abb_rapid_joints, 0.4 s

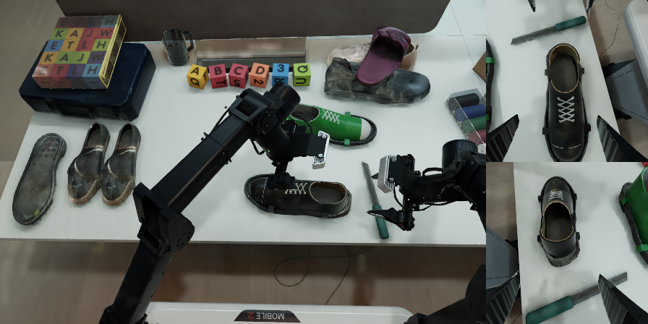R joints -14 95 65 -60 -48 -91, 312 -247 104, 17 72 -67, 97 -24 -1, 88. L joints -39 136 141 -80 26 62, 354 -72 140, -13 -49 -86, -97 23 2, 88. Camera -1 -4 853, 46 8 -88, 4 -100 -6
T_ROB_R: MoveAbsJ [-13.9,94.7,65.4,-59.8,-47.9,-90.6], vmax, fine, tool0;
T_ROB_R: g_MoveTo 87.8;
T_ROB_L: MoveAbsJ [-39.0,136.3,141.1,-79.9,26.0,61.5], vmax, fine, tool0;
T_ROB_L: g_MoveTo 87.7;

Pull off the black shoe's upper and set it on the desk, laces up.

T_ROB_R: MoveAbsJ [-11.9,102.6,62.4,-53.6,-54.1,-95.5], vmax, fine, tool0;
T_ROB_L: g_MoveTo 87.8;
